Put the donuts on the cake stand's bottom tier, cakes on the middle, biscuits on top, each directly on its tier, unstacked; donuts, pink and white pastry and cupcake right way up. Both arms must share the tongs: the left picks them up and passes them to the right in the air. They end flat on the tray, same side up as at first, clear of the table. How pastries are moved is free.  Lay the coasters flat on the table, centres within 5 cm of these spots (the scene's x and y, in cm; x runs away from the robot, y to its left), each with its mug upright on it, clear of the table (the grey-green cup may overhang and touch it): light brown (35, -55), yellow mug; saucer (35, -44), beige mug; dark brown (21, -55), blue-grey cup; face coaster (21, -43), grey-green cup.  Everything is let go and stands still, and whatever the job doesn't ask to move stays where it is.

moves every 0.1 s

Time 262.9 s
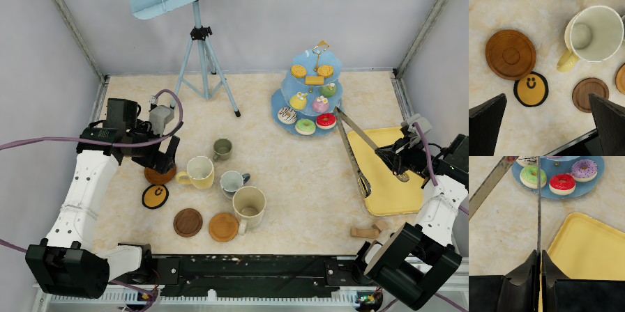C561 R593691360450533580585500553004 L443692353532584544587493451088

R530511494502511503497 L468523507499470508500
R531513495501511502497 L468522507499471508500
R519510497501507503497 L472514509501475507500
R520513498499507502497 L472514509501476507500
R524515498498509501497 L472516509501476507500
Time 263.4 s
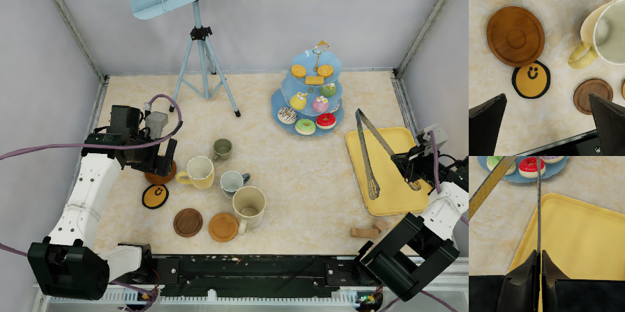C561 R605696359462533587592499540004 L438698352521587544594494467088

R529518498497511501497 L472520507500476507500
R533524496495513501497 L472523506499475507500
R535525497495514500497 L472524507499475507500
R528520498496511500497 L473521508500477507500
R528521498496511500497 L474524508500478507500
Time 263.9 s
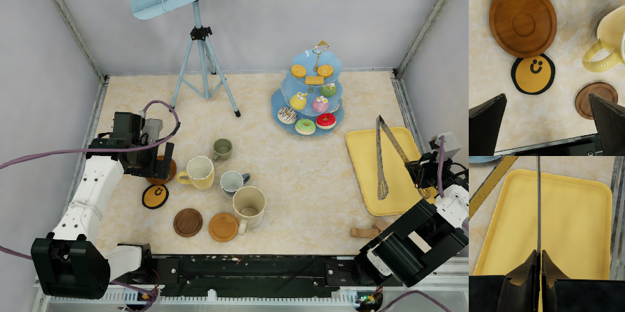C561 R617705357477538590597500525004 L435705350513590541598494481088

R529522498496511500497 L474526508500479507500
R529525498496512500497 L476529509501481507500
R527526497496511500497 L477529509502482507500
R520526499497509500497 L480525511503485507500
R517526500498507500497 L481522512504487507500
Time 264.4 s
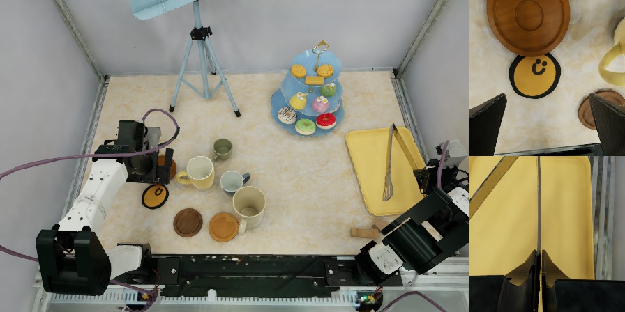C561 R627715356489543589599501512004 L433715349510592538599494489088

R511526501499505500497 L481518513505488507500
R506525501 L481517511505488507500
R504515502 L481513510504488507500
R503511502 L482513510504488507500
R502509503 L482513510504488506500
